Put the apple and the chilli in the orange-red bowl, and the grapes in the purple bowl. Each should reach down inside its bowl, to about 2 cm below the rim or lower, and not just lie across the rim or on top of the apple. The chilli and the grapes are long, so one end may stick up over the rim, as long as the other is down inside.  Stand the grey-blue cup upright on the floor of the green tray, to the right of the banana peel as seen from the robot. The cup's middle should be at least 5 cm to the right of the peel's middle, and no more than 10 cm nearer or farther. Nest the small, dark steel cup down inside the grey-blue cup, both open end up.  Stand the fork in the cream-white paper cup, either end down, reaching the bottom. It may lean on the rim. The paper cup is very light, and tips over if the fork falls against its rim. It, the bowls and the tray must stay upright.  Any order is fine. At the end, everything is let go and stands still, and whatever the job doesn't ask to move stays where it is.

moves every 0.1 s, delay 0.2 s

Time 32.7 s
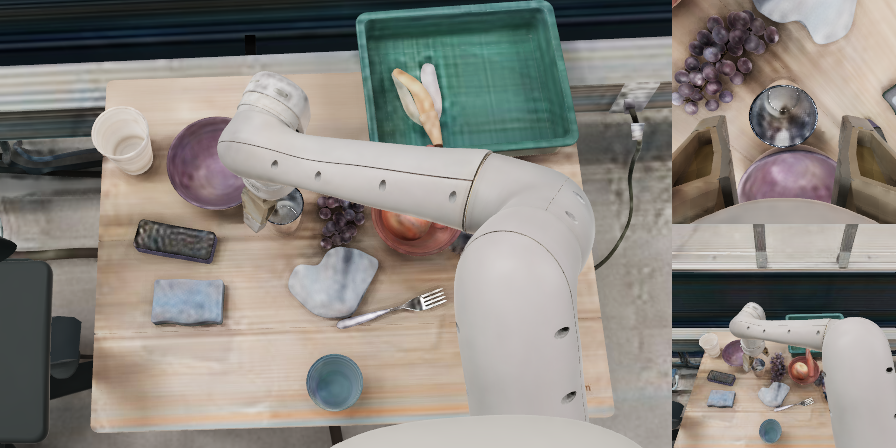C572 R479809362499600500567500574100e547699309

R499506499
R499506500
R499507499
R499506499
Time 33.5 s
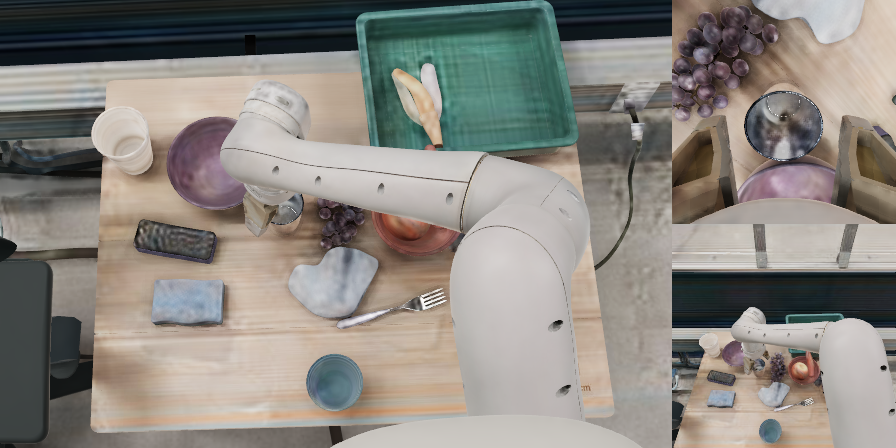C572 R479814362499600500567500574100e546702311

R499501499500500500460
R499500500500500500460
R499500500500499500471
R499501500500499500471
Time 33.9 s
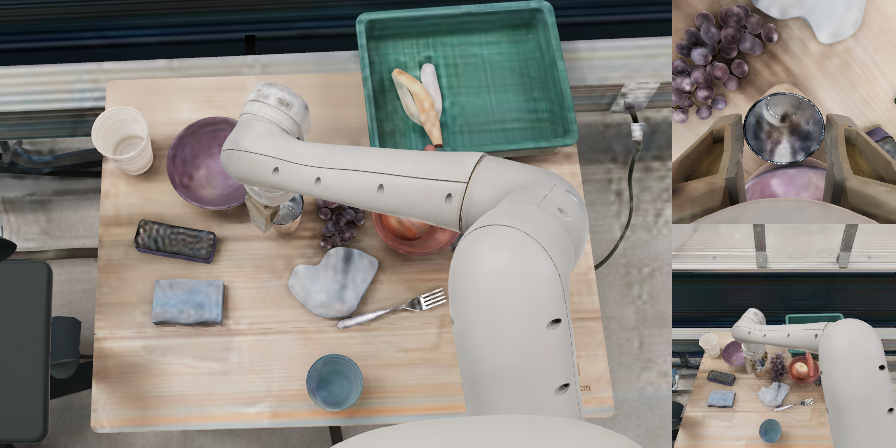C572 R479815362500600500567500574074e546702311

R499501500500500500471
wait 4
R500482499
R500463499
R498468502
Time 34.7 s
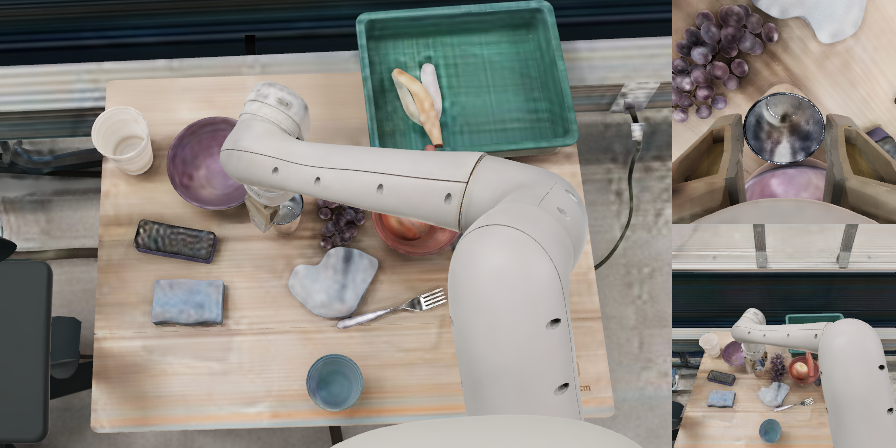C572 R479814362500600499567501574074e546701311

R499486503
R500497501
R500498500
R500498500
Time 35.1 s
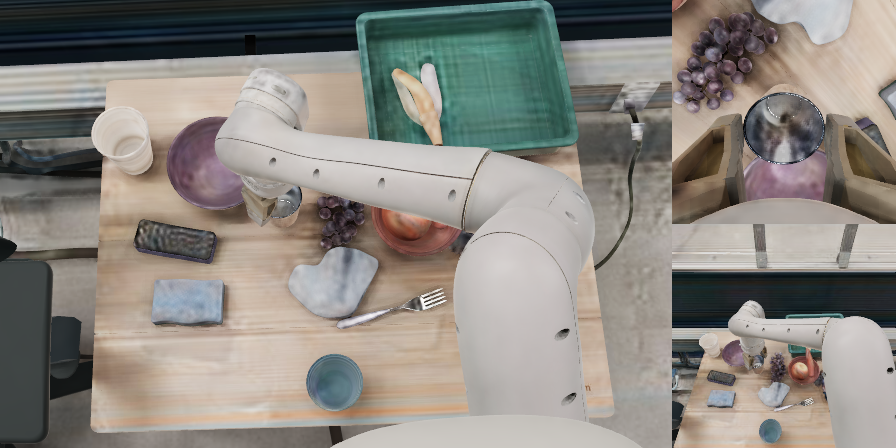C572 R479806362500600500567500574074e547698309

R500498500
R500498500
R500498500
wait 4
R501498495499498500490e503499498
R504495479498492501490e514495491
R509489458497484503490e529490480
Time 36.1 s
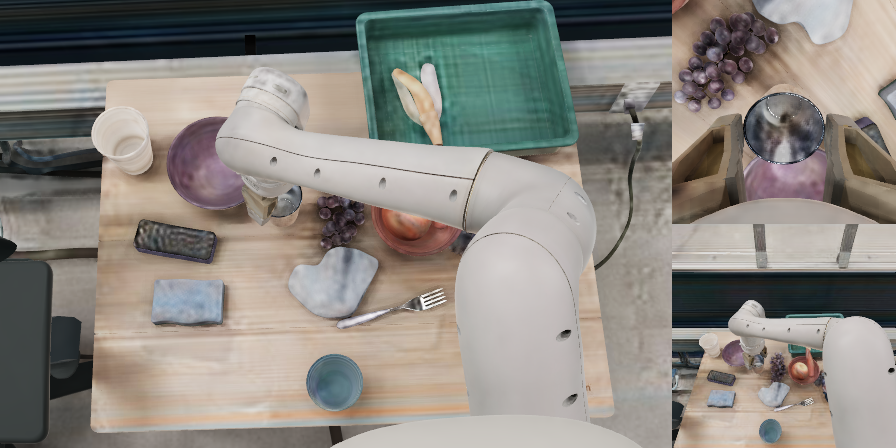C572 R479805362500600500566501575074e548697308

R514482440497477505490e541485469
R518475428498472505490e547481459
R521471421500469504490e547479451
R522471419502467503490e544477445
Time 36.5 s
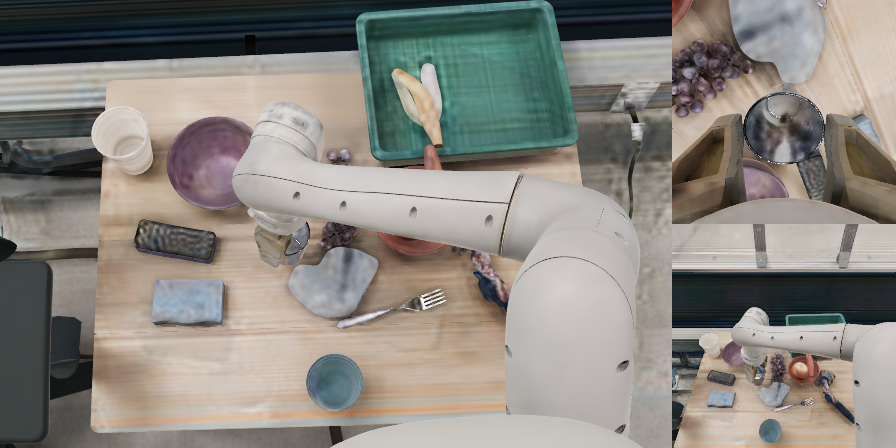C572 R483800342496600494542507590074e559693300

R523474421504467501490e538477443
R523479429505470499490e529478445
R522484440505474497490e521481450
R518490456505481497490e514485461
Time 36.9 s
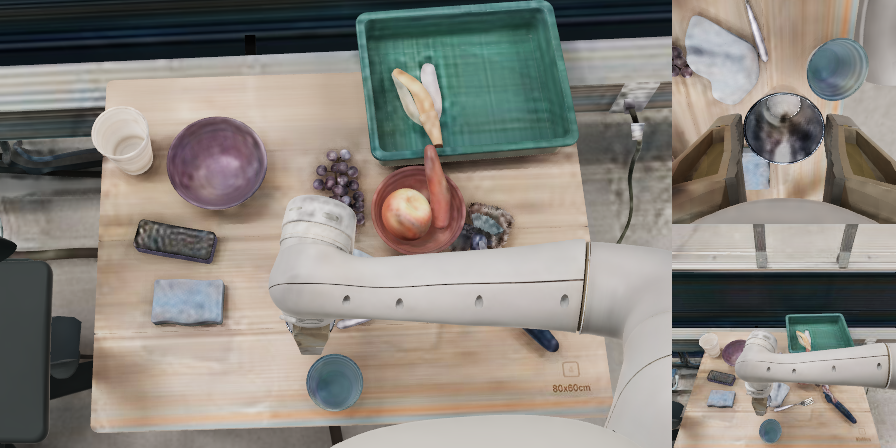C572 R492790309496600495493505600074e576685280

R511495474503489498490e508491476
R505498490501496499490e503497490
hold
hold
